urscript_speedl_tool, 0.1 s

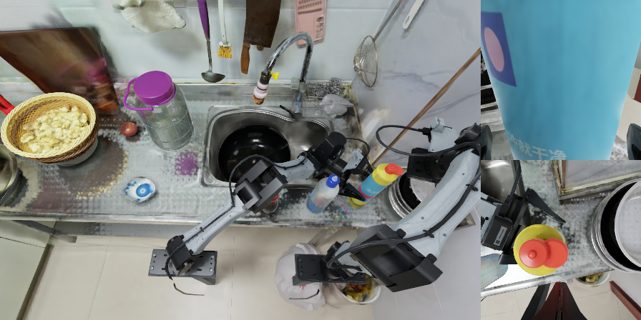R 430 566 291, 6 92 39, 97 3 -23, 0. L 408 758 326, 76 7 -64, -64 0 -77, 91. Camera 845, -1 87 49, 100 1 0

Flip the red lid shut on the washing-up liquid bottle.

speedl(in_tool([0.000, 0.000, 0.000, 0.00, 0.00, 0.00]), a=5) # right
rq_move(255) # right
speedl(in_tool([0.000, 0.000, 0.000, 0.02, 0.02, 0.03]), a=5) # left
rq_move(19) # left
